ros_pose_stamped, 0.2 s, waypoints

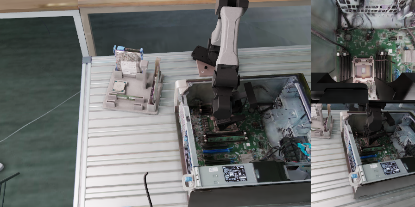R 300 151 47, -18 28 -94, 83 56 1, 68. Camera 1035 308 1119, -51 -30 -80, -50 86 0
pose: {position: {x: 0.3000, y: 0.1513, z: 0.0471}, orientation: {x: -0.460, y: -0.872, z: -0.085, w: 0.147}}
gripper: {position: 0.0676}

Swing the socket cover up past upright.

pose: {position: {x: 0.3007, y: 0.1506, z: 0.0435}, orientation: {x: -0.457, y: -0.873, z: -0.077, w: 0.152}}
gripper: {position: 0.0668}
